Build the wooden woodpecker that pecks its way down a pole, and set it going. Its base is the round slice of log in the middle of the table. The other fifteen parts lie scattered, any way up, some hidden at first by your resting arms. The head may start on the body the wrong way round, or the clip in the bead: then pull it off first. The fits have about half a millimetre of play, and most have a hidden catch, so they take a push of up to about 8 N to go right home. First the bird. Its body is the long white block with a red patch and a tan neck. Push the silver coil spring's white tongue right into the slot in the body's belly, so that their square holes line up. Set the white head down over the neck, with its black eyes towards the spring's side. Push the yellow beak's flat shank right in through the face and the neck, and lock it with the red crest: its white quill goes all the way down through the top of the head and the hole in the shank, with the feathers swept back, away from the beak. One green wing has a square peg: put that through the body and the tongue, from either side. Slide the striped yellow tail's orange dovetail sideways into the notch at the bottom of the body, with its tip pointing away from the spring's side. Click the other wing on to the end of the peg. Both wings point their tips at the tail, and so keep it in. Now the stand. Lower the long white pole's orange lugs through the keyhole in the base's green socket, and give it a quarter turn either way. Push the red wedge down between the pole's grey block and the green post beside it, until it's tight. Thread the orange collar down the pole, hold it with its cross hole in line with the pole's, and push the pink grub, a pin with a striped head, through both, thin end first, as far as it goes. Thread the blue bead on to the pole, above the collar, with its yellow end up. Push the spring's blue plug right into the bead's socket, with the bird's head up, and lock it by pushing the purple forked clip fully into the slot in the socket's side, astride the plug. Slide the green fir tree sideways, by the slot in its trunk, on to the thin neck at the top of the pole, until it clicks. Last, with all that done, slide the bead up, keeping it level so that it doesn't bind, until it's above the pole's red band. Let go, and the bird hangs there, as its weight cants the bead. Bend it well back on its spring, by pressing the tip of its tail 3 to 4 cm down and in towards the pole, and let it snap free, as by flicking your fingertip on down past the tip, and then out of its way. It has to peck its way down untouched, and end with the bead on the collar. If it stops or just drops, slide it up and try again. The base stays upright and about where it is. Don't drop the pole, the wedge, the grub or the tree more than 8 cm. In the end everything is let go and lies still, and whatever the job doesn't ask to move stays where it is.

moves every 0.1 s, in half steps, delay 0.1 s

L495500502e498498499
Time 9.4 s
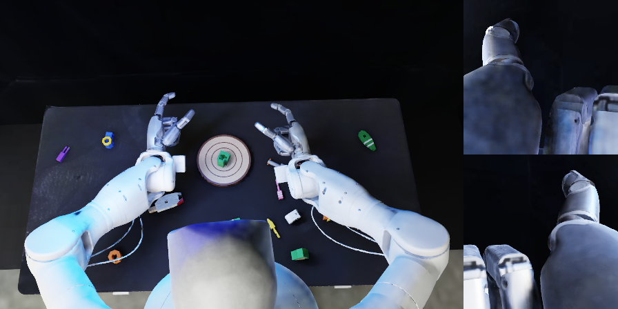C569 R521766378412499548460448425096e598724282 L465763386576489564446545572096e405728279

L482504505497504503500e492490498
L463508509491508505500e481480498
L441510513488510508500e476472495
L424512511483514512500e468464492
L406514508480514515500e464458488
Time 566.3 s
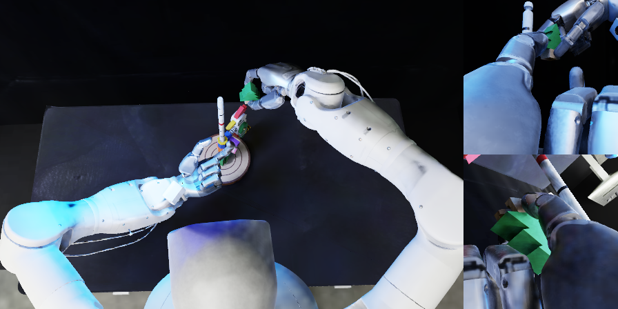C569 R510724373450587497506500400021e592672289 L491733346540417538590544500040e400708284

R481486513 L501496507499496493500e499522493
R481486513 L501496507497498492500e499524493
R483486514 L502498505497498492500
R483484514 L502496505499498493500
R480484511 L501496507499498493500
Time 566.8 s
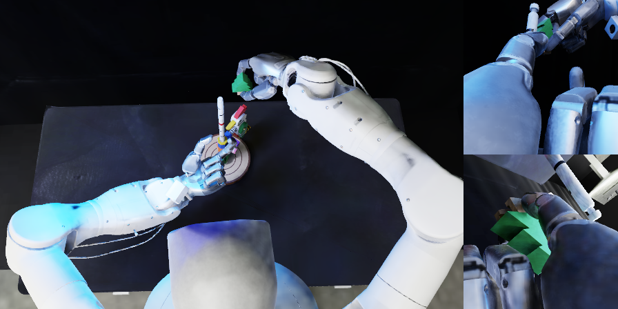C569 R505720377450587497506500400021e587671292 L492732347533415541593537502040e401712283

R479486508500498500490 L500496509499496493500
R479486508 L501498507499496493500e502524492
R478486510 L501498507499498493500e501528489
R478486510 L501500507496498494500
R479486508 L500498509497498492500
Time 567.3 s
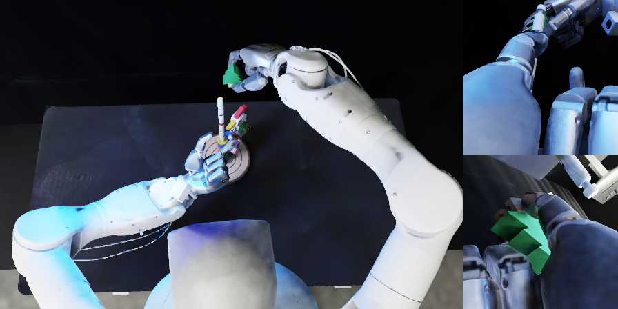C569 R499715379450587496507500400021e581670294 L492731349527413542595531504040e402716283

R479486508 L500496509499498493500
R479486508 L501496507499498493500
R477488503 L501498507499498493500e503524493
R475490497 L503498508499498493500e504526491
R474490495 L500500509497496492500
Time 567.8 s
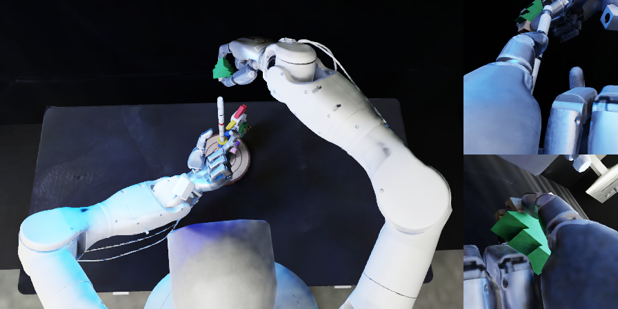C569 R493712381450587496507500400021e576669296 L493730352520412544597524505040e404720283

R476490495 L500498509497496492500
R475488497 L500498509499498493500
R473488496 L500496509499498493500
R474490495500498500490 L500496509499498493500e506524492
R480490495 L500498509498498495500e505528489
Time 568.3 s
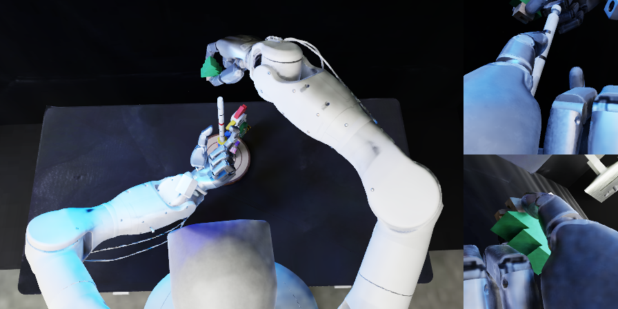C569 R487709380450587496507500400021e572668296 L493730354512412546598518508040e406723283

R484496486 L501502507498498495500
R488500479 L501498507499498493500
R489502477 L500498509497498492500
R489502477 L500498509497498492500
R490500478 L500498509499498493500e509524491
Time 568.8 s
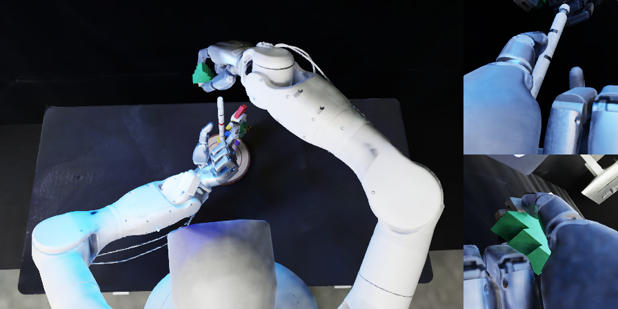C569 R482709375451587496508500400021e572667296 L493729356506412548599512510040e408727282

R492500479 L499498506499498493500e509526489
R493502481 L500500504498498495500
R492500483 L501498507500498496500
R493500486 L499498506500498496500
R501502489 L500496504498498495500
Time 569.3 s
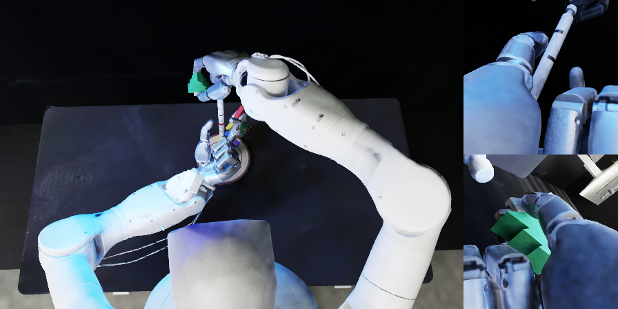C569 R480709369451587496508500400021e574665295 L493729358500413549599506512040e410731281

R507502490 L499494506e505518489
R508502493 L499494506e503520488
R507502494 L498498504499500497500
R507502494 L498496504
R507502494 L500496504
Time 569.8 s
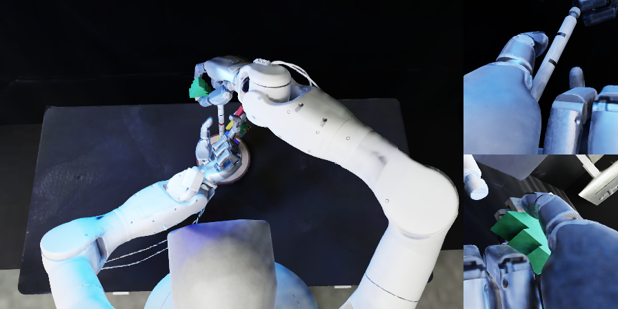C569 R481710367450587495508500400021e577665294 L493728359497413549599504512040e411734279

R507502494 L500496504501498498500
R506502496500498500490 L501496503
R506502496 L499498502e503512493
R504502495 L498498504499500497500e502514490
R504500495e503490495 L501498503
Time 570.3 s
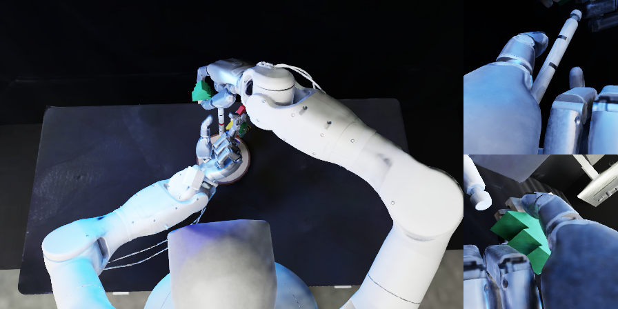C569 R483710365450587495509499400021e579665293 L492727360495413549599502513040e412735279

R504500495e503490495 L501496503
R503500495 L498498504
R504502495 L498498504499500497500
R504502495 L501496503
R504502495 L501496503
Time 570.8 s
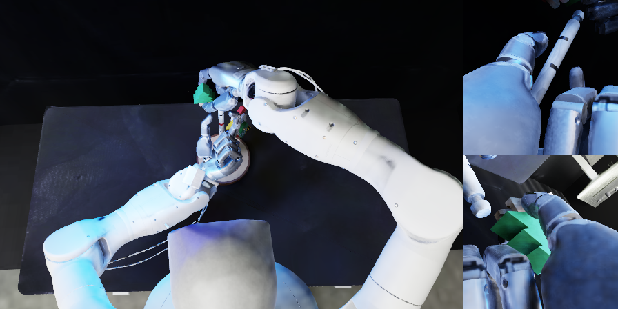C569 R484711363450587495509499400021e580664292 L492726361494413550599501513040e412736279

R506502496 L498496504e503512493
R504500500 L498498504501498498500e504514491
hold
hold
hold
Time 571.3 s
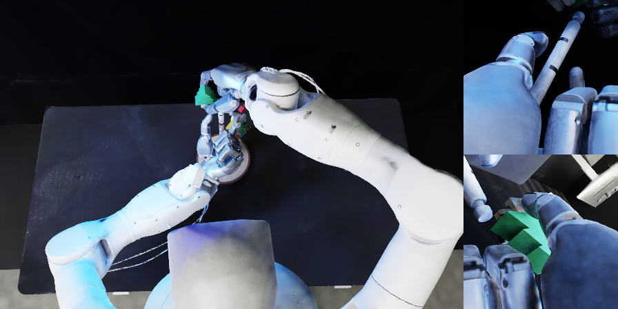C569 R484711363450587495509499400021e581664291 L492726361493413549599500514040e413737278

hold
L499490506497500501488
L498480514497502501488
L498480514
L499486511
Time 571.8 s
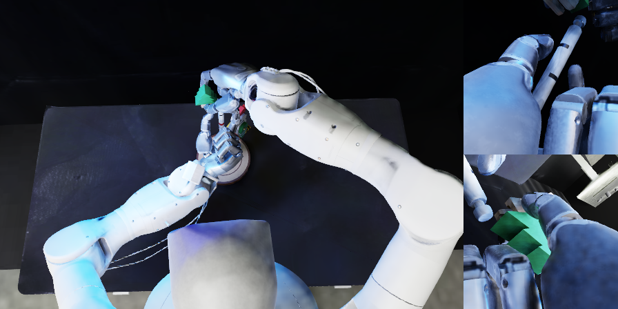C569 R484711363450587495509500400021e581664291 L492723363494414550599500513030e412736278

L498488508
L499488506
L499488506
L500492504
hold
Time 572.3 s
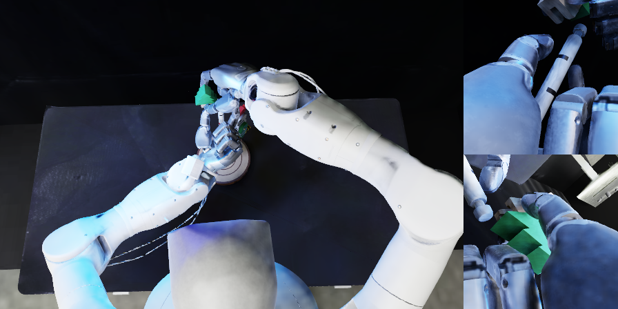C569 R484711363450587495509500400021e581664291 L492720365494414550599500513030e412735279

hold
hold
L500500500499500502470
L500500500499500502470
L500502500500500500491
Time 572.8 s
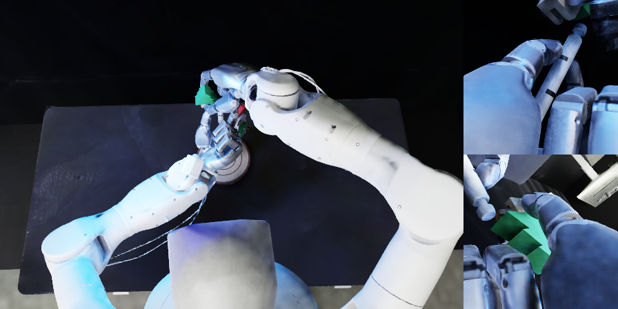C569 R484711363450587495509500400021e581664291 L492720365494414551599501513012e412735279

L500502500500500500491
L500500500500500500491
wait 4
R503502499
R506502501
R507502503
R505502503
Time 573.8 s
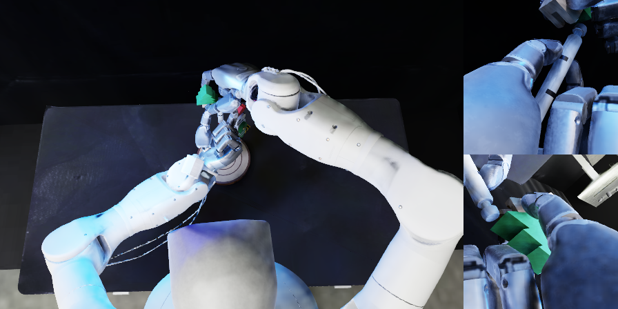C569 R485711363450587495509500400021e581664291 L492720365494414550599501513012e412735279

R504502500
R506502501
R506502501
R506502501
hold
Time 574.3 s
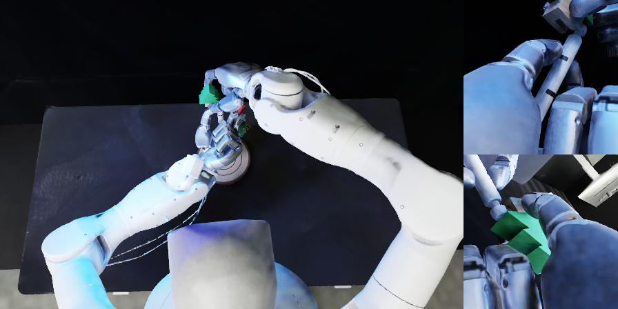C569 R487712364450587495509500400021e582664291 L492720365494414550599501513012e412735279

hold
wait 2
R497500497
R496500494500498500490
hold
hold
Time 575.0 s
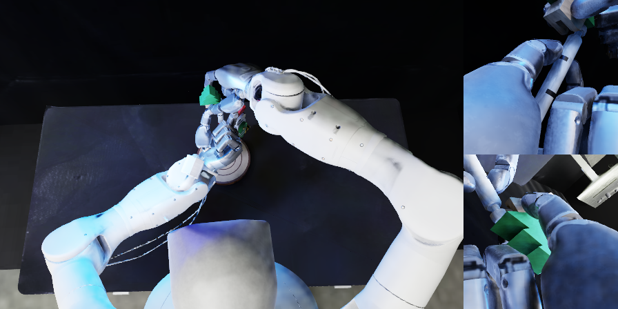C569 R487712363451587495510500400021e582664291 L492720365494414550599501513012e412735279

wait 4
R500500500501498503490
R502498501
R505500503
R506500501
R506500501
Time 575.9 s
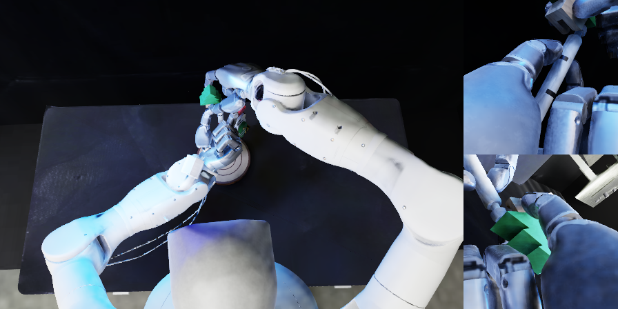C569 R487712363450586495510500401021e583664291 L492720365494414550599501513012e412735279

R505500503
R506500501
R506500501
hold
hold
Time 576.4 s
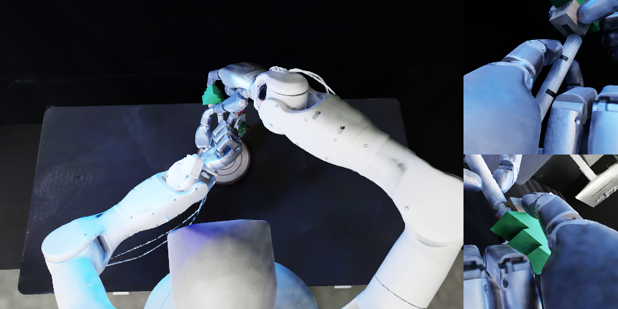C569 R489712363450586495510500401021e584664290 L492720365494414550599501513012e412735279

hold
hold
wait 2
R504500502
R506500501
R506500501
